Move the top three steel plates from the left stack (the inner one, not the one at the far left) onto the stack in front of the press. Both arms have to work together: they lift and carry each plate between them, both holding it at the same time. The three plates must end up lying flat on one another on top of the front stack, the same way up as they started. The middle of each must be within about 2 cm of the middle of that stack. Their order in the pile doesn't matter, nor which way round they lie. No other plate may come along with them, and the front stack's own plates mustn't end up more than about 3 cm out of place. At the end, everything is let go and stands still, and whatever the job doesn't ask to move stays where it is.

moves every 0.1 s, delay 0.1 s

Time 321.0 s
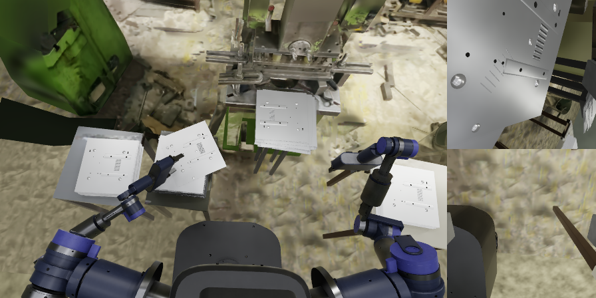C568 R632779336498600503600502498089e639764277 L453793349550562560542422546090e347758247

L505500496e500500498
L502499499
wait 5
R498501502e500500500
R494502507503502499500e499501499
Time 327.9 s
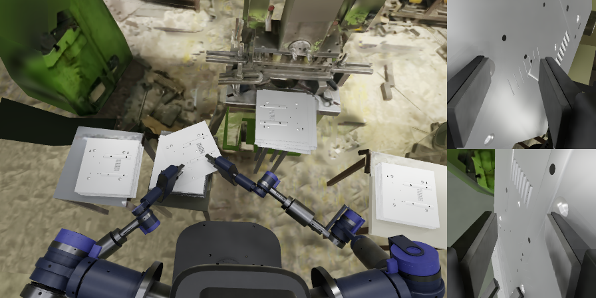C568 R484803360429536561527593477031e615772266 L454804347539560570530420552031e363765227

R497501489 L495502492
R498501489 L495502491501500499500
R498501490 L495501491
R497502489 L495501492501500500500
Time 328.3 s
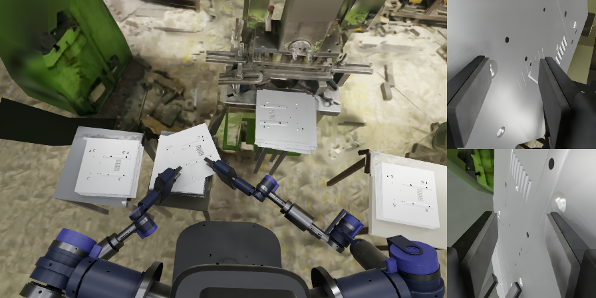C568 R483803355429536561527593477030e614773262 L451804344540558571529419551030e362763222

R497501489 L495502492
R498501489 L495502492501500499500
R498501490 L495501493502500499500
R497501490 L495502492502500499500
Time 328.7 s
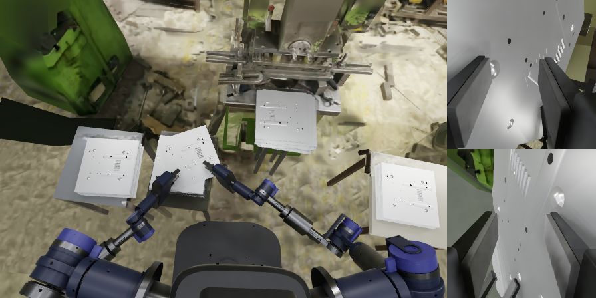C568 R482803351429536561527593477030e613774258 L449804341540556572528417548030e361761216

R497502489 L495502492502500499500
R497502489 L495501492504500499500
R497501490 L495501492505500498500
R497501489 L495501491505500497500
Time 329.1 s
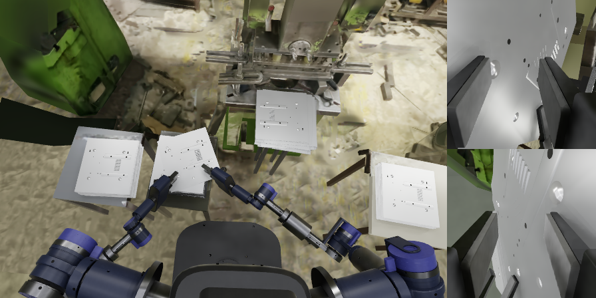C568 R480803347429536561528593477030e612775254 L447804338542550576525413543030e363758207

R497501489 L495501491506499497500
R497502490 L495502491505499497500
R497501490 L496502492505500497500e512493479
R499501493 L497502495503500498500
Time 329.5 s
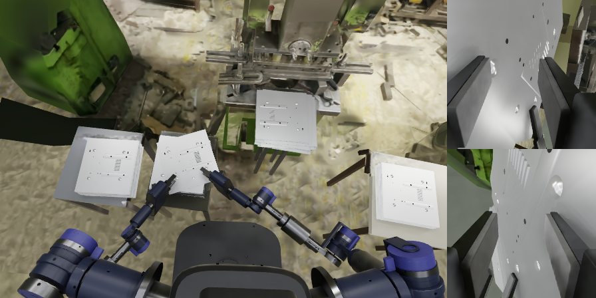C568 R479804343430536561528593477030e610775250 L446804334545541580520409535030e368756197

R499501494 L497501495503500499500
R498501493 L496501495504500498500
R498501493 L496502494503500498500
R498501494 L497501495
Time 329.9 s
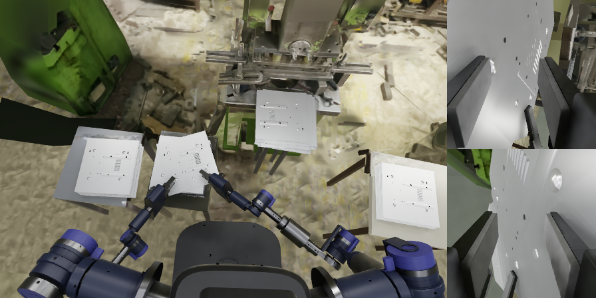C568 R478804341430536561528593477030e609776247 L445803332546535581517406531030e372754191

R498501494 L498502496501500500500
R499501495 L498502497
R499501495 L497501497
R499501496 L498501497
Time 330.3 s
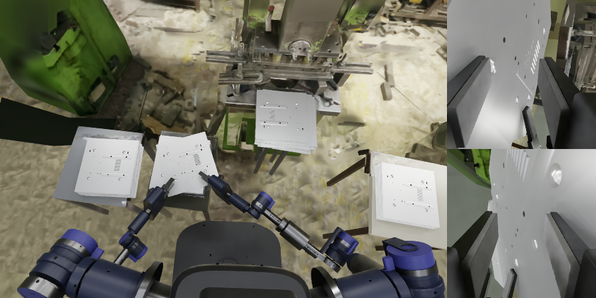C568 R477804339430536561528593477030e609776245 L444803331546534582517406530030e374753189

R499501497 L499502498
R499501497 L498502498
R499501496 L498501498
R499501496 L498501498
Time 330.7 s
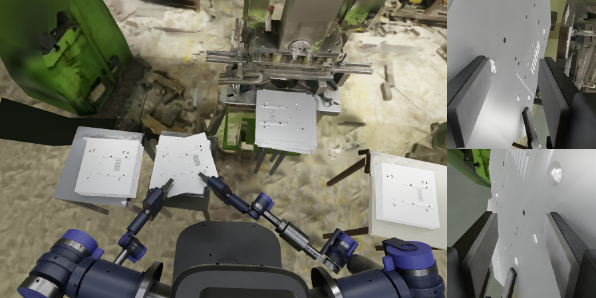C568 R477804338430536561528593477030e608776244 L444803330546534582517406530030e374753188

R500501497 L499502498
R500501498 L499502498
R499501498 L498501498499500501500
R499501497 L498502498
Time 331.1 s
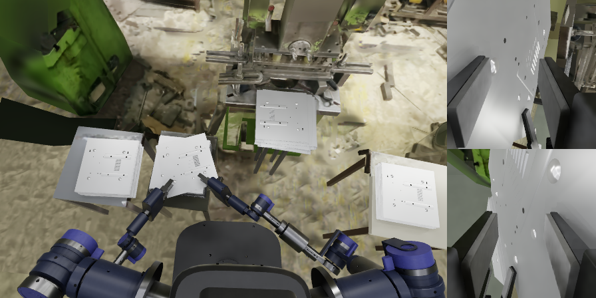C568 R476804337429536561528593477030e608776243 L443803330546535582517406530030e374752187

R500501497 L498502498
R500501497 L499501499
R499501497 L499502498
R499501497 L499501498499500501500
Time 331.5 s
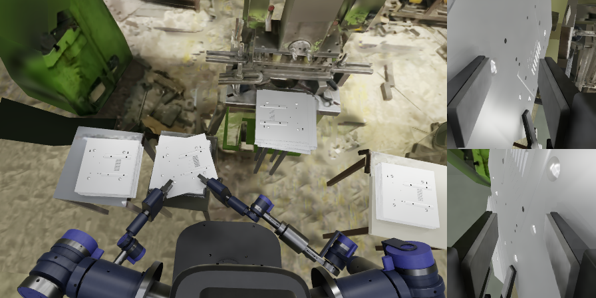C568 R476804336430536561528593477030e607776242 L443803329546535581517406530030e373752187

R499501497 L499501498
R500501498 L498502498
R500501498 L499501499
hold
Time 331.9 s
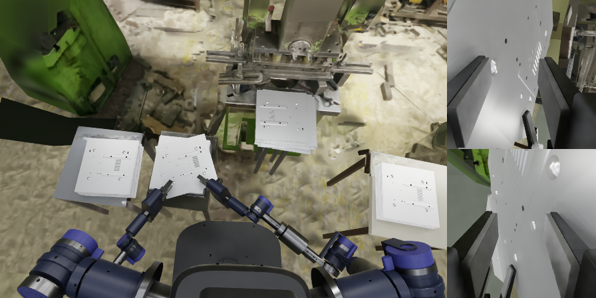C568 R476804335429536561528593477030e607776241 L443804329546536581518407531030e373751187

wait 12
R499501496501500502500 L497502497501500499500
R499502492503500503500 L495501495503500498500
R498502490504500504500 L494501494504500498500
R498502489503500504500 L494501494505499498500
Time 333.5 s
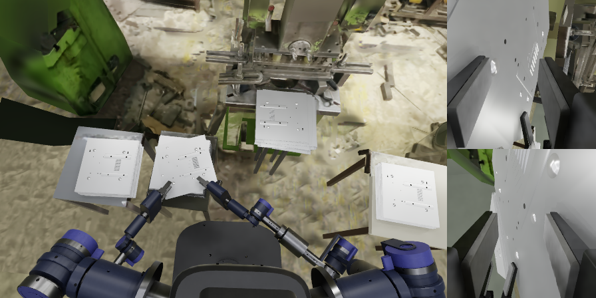C568 R475803332428530563523595481030e607776237 L441803327547531582515405527030e376750184

R498502489 L495501495504499498500
R498503490500500501500 L495502495502500498500
R497503490499500499500 L495502495
R496502489498500497500 L496501495
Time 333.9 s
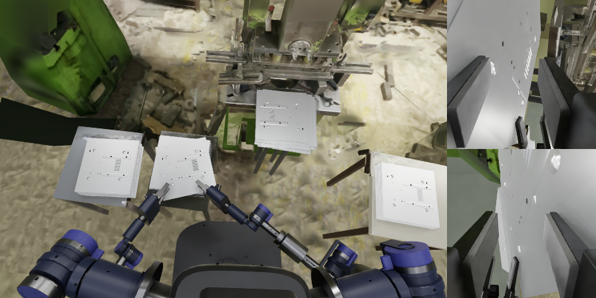C568 R474804329427528563521596482030e606776233 L439803325548526584513404523030e381749180

R496502489497500497500 L496501494
R497502490497500497500 L496501494
R498501494 L497502497
R498501494 L497501497
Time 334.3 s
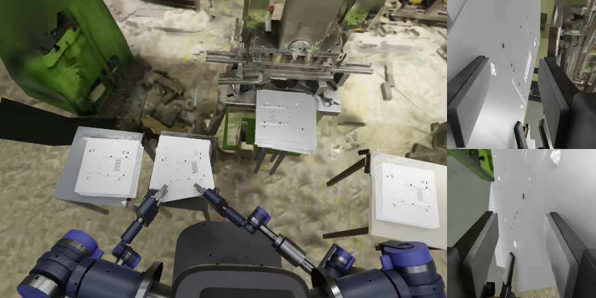C568 R472804325429533562525595479029e603775229 L438803323548526584513404523030e381748179

R497501493499500499500 L497501496
R497501494 L497502497
R498501494499500499500 L497501497
R498501494 L497501497
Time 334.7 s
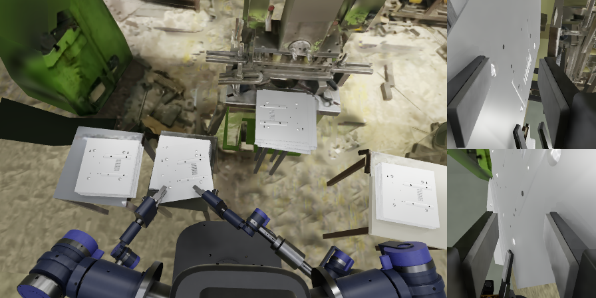C568 R471804322429534562526594478029e602775227 L436803322548526584513404523030e381747178

R498501494499500499500 L498502497
R499501496 L498501498
R499501496 L498501498
R499501495 L498501498
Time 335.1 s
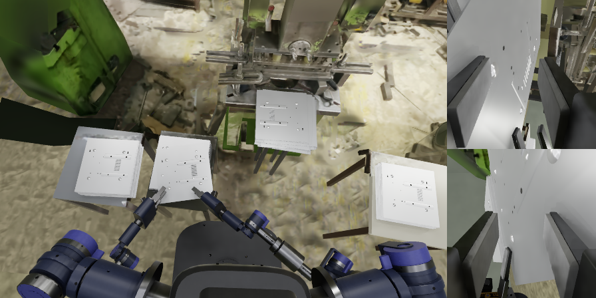C568 R470804320429535561527594477029e601774226 L436803321548526584513404523030e381746177

R499502496e503501505 L498501498
R499502496e504502507 L498501498
R499501497 L499502498
R499501498 L499501498
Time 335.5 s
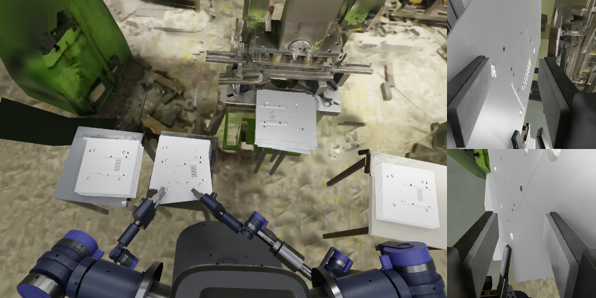C568 R469804319429535561527594477029e602775227 L435803321548526584513404523030e380745176

R499501498500499499500
R500501497 L499501499
R500501497 L499501499
R500502497 L499501498
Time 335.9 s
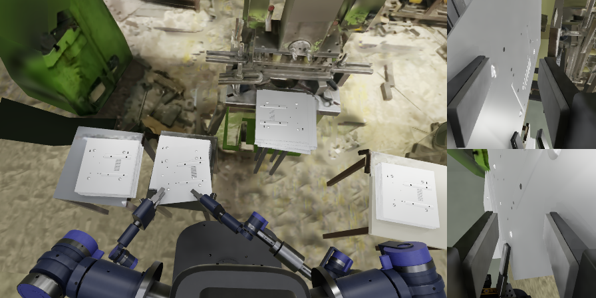C568 R469804318429536561528593478029e602775227 L435803320548526584513404523030e380745176

R499501498 L499501498
R499501498 L498501499
R499501497 L499501499
R499501497e503501505 L499501499
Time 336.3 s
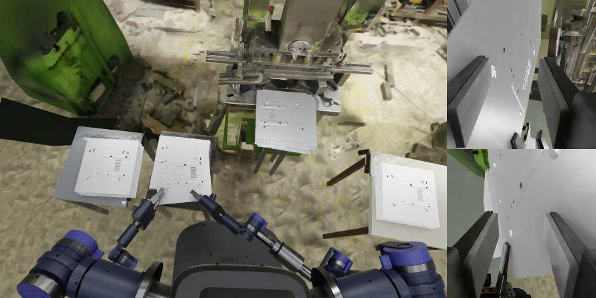C568 R469804317429536561528593478029e602775226 L434803320548526584513404523030e380745176

R500501498e504501506 L499501499e495498500
R500501499 L499501498
R500501498500499500500 L499501498
R500501497 L499501499
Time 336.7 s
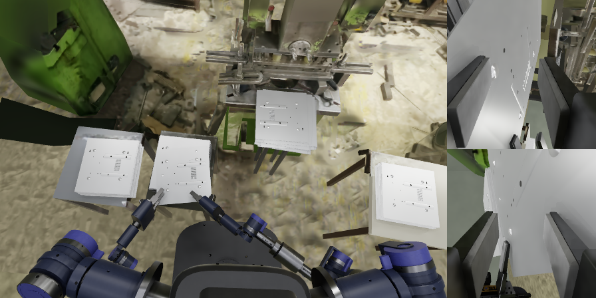C568 R468804316429536560528593478029e603775227 L434803320547526584513404523030e379744176

hold
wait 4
R498501496502498502500 L499501500
R497502492504497505500 L498500501
R498501492504497506500 L497499501
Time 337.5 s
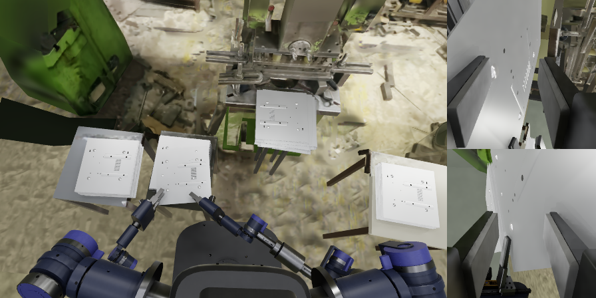C568 R467804314426531560524595482029e604775227 L434803320548526584513404523030e379744176

R498498492503497505500 L498499500
R500493496 L499496500
R501489499 L499493500
R504491499501501501500 L498494497501501500500
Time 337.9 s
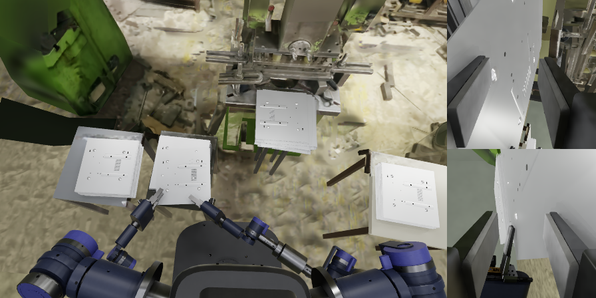C568 R467803312423527558522596484029e607776226 L432803320547527584513404524030e378743175

R508494498 L497496493502501499500
R511498496502501502500 L496498491502502499500
R512499496503501503500 L496500490502503499500
R513500495502501502500 L495500491503502498500
